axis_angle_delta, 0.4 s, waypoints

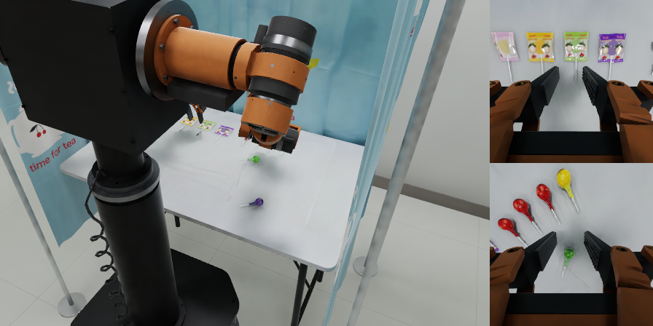R 540 -151 71, 9 -5 -99, -47 -88 0, 44. L 568 158 66, 26 -1 -97, -2 -100 0, 37. Camera -544 -562 902, 71 33 -63, 43 -90 1

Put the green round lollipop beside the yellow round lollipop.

right position: -3.8 2.1 0.3; rotation: 0.29 0.47 -0.84 10.6; gripper: 4.6
left position: 0.0 0.0 0.0; rotation: 0.83 0.54 0.15 0.1; gripper: 3.8
